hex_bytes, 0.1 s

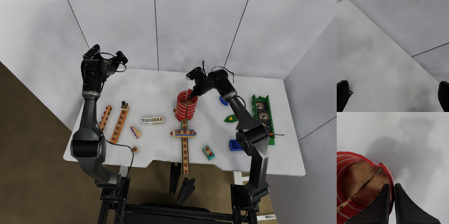R 137 814 576, -28 91 32, 74 -1 67, 4. L -228 664 602, 7 73 68, 78 -47 42, 99. Camera 993, 1 87 49, 100 -1 0

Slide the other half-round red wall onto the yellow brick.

7FC8017FD800800800FFF800800800800800800001
